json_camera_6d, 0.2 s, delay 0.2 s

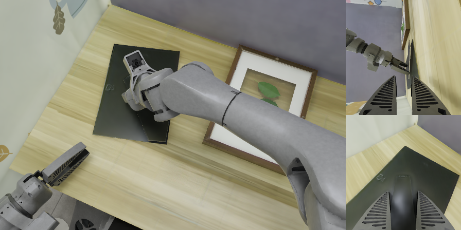R -100 -73 890, -24 -10 97, 87 -46 17, 68. L -232 93 781, 66 -66 37, -7 43 90, 40. Camera 831, 0 -36 -93
{"right": {"position": [-0.100, -0.073, 0.890], "rotation": [-0.422, -0.885, -0.197, 0.873, -0.455, 0.173], "gripper": 0.068}, "left": {"position": [-0.232, 0.093, 0.781], "rotation": [0.747, 0.621, -0.237, -0.072, 0.430, 0.900], "gripper": 0.040}}

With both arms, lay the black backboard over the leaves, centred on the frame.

{"right": {"position": [-0.103, -0.071, 0.894], "rotation": [-0.421, -0.885, -0.198, 0.872, -0.455, 0.178], "gripper": 0.068}, "left": {"position": [-0.232, 0.093, 0.781], "rotation": [0.746, 0.622, -0.237, -0.072, 0.429, 0.900], "gripper": 0.040}}
